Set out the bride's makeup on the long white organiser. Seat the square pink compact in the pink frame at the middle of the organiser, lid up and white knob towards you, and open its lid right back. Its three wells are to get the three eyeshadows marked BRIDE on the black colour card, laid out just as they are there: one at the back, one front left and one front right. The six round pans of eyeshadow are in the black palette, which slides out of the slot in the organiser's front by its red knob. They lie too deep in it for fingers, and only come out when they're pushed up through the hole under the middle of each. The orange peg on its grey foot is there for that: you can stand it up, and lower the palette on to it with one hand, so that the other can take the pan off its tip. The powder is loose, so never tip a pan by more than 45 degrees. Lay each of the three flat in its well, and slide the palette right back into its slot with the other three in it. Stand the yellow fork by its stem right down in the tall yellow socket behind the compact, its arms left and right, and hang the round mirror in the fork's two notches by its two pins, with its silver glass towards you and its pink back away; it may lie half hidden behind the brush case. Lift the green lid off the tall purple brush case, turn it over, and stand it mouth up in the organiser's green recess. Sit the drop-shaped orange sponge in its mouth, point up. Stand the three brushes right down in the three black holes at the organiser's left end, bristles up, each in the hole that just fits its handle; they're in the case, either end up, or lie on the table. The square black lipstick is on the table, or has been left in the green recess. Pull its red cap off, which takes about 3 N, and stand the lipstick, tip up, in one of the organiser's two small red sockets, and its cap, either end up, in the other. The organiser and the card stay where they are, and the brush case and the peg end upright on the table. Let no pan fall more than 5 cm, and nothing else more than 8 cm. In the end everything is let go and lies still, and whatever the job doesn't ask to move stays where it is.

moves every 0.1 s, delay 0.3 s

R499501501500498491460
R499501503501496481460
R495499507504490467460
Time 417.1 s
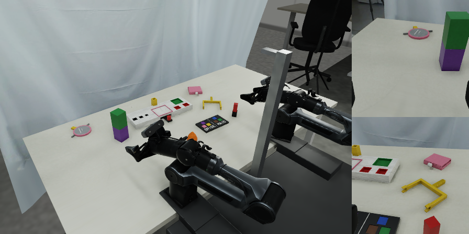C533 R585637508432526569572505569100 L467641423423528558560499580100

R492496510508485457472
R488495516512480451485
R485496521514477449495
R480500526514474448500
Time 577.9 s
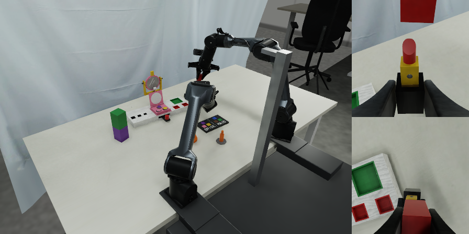C533 R533639553479595525597518514020 L528659550481525595598514516024

R458547484504478490490 L492477429502501499490
R455556479504475489490 L492480437501502498490
R457555478505475491490 L493482447501502498490
R467542483505481495490 L495484468
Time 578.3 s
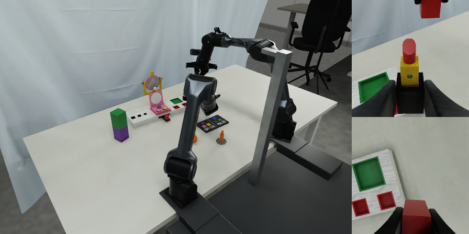C533 R529642552482596523596513524020 L525652530480524595597516517024

R476532488505486498490 L498486484
R486521494504492499490 L500490495
R494516498503496499490 L501495499
R497509501
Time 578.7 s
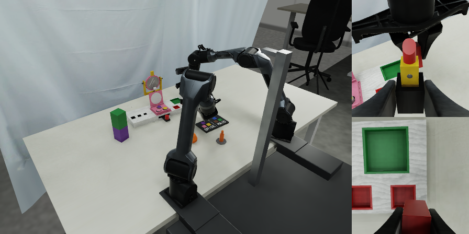C533 R517661543487597520588502547020 L522646513481524595598515516024

R497503501
R497500501
R497499501
R497499501
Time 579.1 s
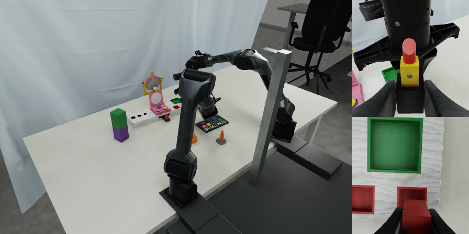C533 R516666542488597520586500551020 L522644513481523596598514516024

R497499501
R497499501
R498499500
hold
hold
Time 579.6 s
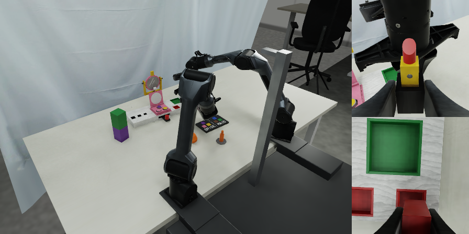C533 R516666543488597521586500551020 L522644513481523596598514516024

hold
hold
hold
R499499500
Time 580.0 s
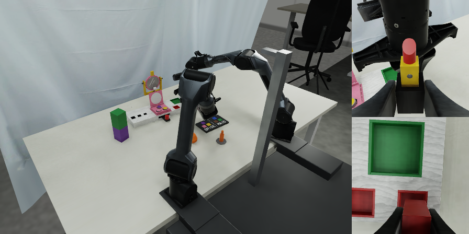C533 R515666543487597522586500552020 L523644513482523596598514515024

R499500499499500501490
R499503499
R499506500
R499506499
R499507499
R500509499
R500509500
R500510500
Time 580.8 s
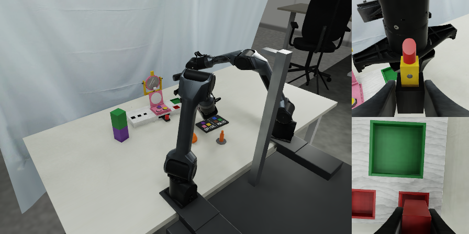C533 R515667543486597522585500552020 L523644513482523596598514515024

R499511500
R499510500
R500507500
R500505500
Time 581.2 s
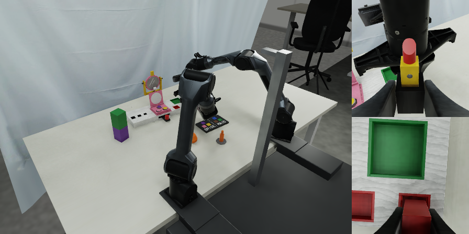C533 R515669543486597522585500552020 L523644513482523596598514515024

R500504500
R500503499
R500503500
R500502500
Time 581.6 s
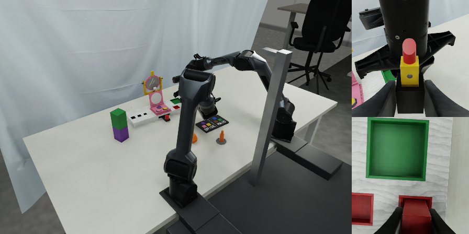C533 R515670543486597522585500552020 L523644513482523596598514515024

hold
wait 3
R500501500500500500514
R500500500500500500512
R500500500500500500508
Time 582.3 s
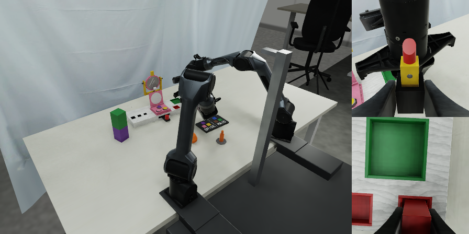C533 R515670543487597522585500552020 L523644513482523596598514515024

R500498500
R502489498
R504482497
R505477495
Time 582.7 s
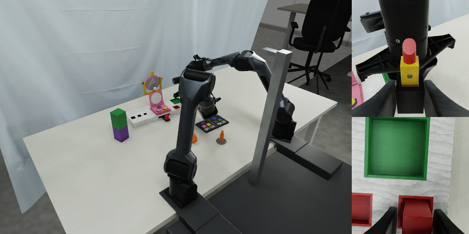C533 R515671543487597521585500552030 L523644513482523596598514515024

R506474494
R506475494
R506475494
R507478498500501500500
R507479504500502500500
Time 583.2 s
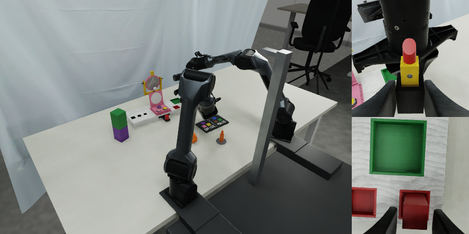C533 R515666542486597521586501551030 L523644513482523596598514515024

R510482510500503500500
R512484514500504500500
R515486519501505500500 L492504510498495499490
R516487521501506500500 L485508520497489498490
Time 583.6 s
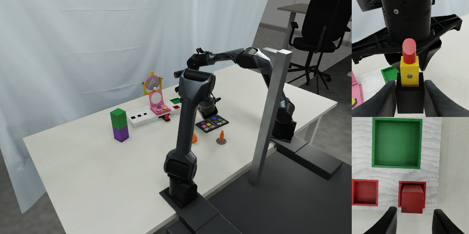C533 R517662541487597521586501551030 L523644513482523596598514515024

R518487522501506500500 L471516535493481498490
R519487523501506500500 L458525544489474498490
R524487528501508500500 L453535544486473497490
R528486532501509500500 L454541540484475497490
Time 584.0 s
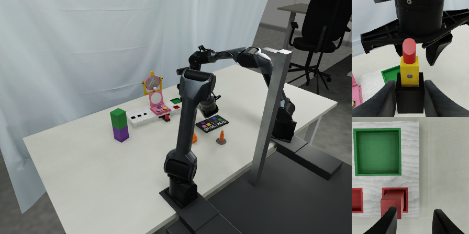C533 R520660547488597521589501546030 L521644517477524594597513520024

R527487531501509500500 L465541527486483499490
R524487526501508500500 L475538517488490500490
R516489516501504500500 L487529508493496500490
R509491508 L495522505497499499490
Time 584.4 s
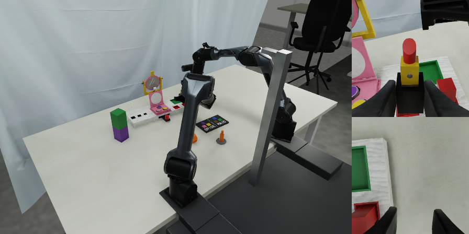C533 R527659555490597522593501537030 L508654531453536580588514545024

R505492503 L498513503
R504492501 L499507503
R504492501 L498504503
R503492502 L498503503
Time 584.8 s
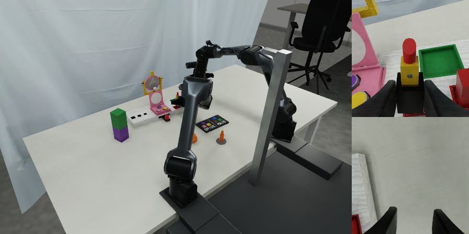C533 R531658560491597523595501533030 L504662533448542574585518549024

R503493502 L498504502
R502495502 L498504502
R501497501 L499503502
L499501502
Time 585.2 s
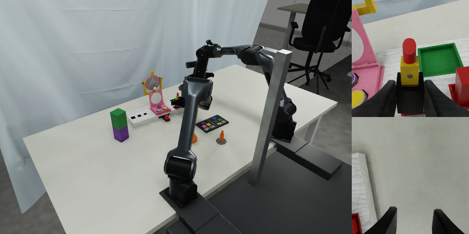C533 R532657560491597523594501533030 L504663534448542575585518549024

hold
hold
hold
hold
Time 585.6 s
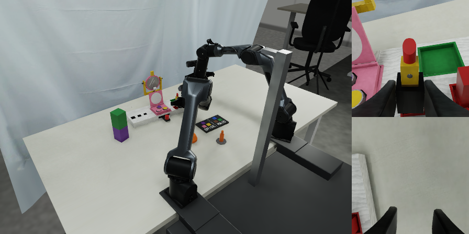C533 R532656560491597523594501533030 L503664534448542574585518549024

L500503500
L499507499
L499508499
L499508499
L499509499
L499508498
L499506498
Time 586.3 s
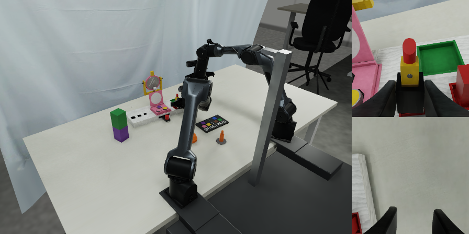C533 R532656560491597523594501533030 L503665534449542575585517549024

L498505498
L498504498
L498503498
L498504497
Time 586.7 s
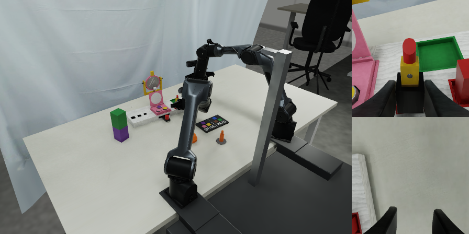C533 R532656560491597523594501533030 L503667535449542575586517549024

L498503497
L498503497
L498503497
L498503498
L499503498
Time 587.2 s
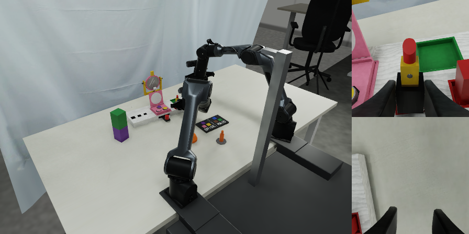C533 R532656560491597523594501533030 L503667535449542575586517549024

L499503498
L499503498
L499502498
L500502499
L500502499
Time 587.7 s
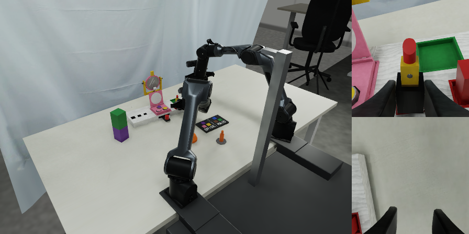C533 R532656560491597523594501533030 L503667535449542575586517549024

L500502499
L500502499
L500502499
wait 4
L500501500
L500501502500499500490
L501501504
L501501506
L501500507
L502500508501501500490
L503501507505501499490
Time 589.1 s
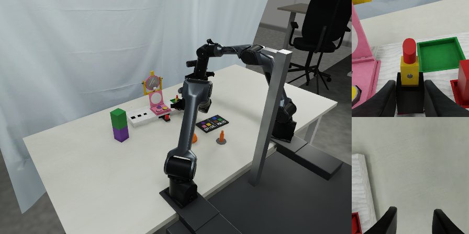C533 R532656560491597523594501533030 L503667535448542574585517550024

L503502505508501498490
L503504503512501496490
L503505501514502496490
L503506499515502495490
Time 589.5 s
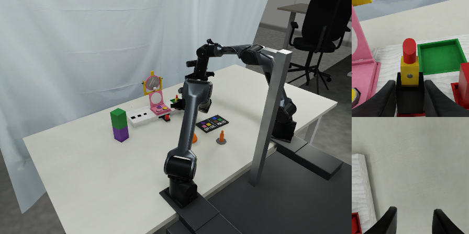C533 R532656560491597523594501533030 L502667535447540575584517551024

L503506498515502495490
L503506499510502496490
L502502500506501497490
L502500501
